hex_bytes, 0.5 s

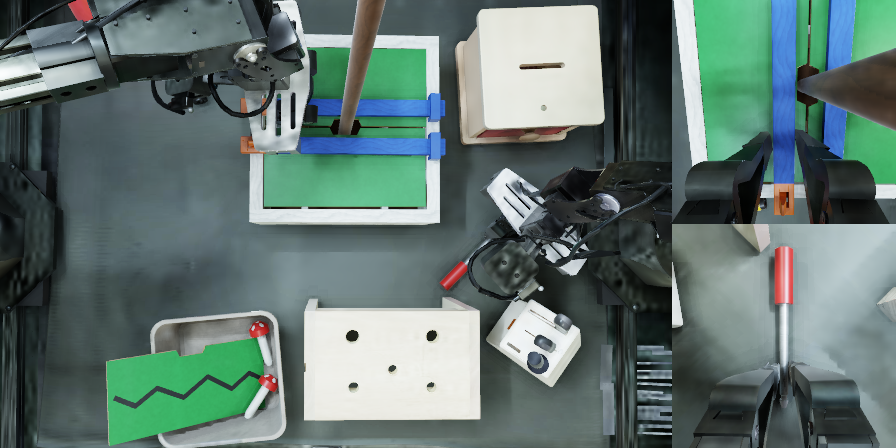R 244 687 3, -25 94 -23, -70 -2 71, 7. L -20 583 161, 16 99 0, 0 0 -100, 20. Camera 701, 3 100 3, 100 -3 0

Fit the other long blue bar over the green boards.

8167FB74C8247F07FDFFF8048017EC7E481380E87E
